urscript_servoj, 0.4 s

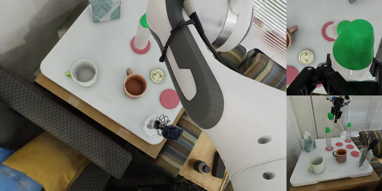R joints 9 40 -9 -77 17 129 99, 794 60 301, 24 15 -96, 94 -28 19, 60. Camera 456 216 852, 17 -15 -97, -2 -99 14
servoj([0.1624, 0.6932, -0.1616, -1.3384, 0.2904, 2.2546, 1.7207])
rq_move(81)

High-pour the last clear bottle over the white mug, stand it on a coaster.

servoj([0.0067, 0.7041, -0.0536, -1.4453, 0.5577, 2.4506, 1.6272])
rq_move(195)
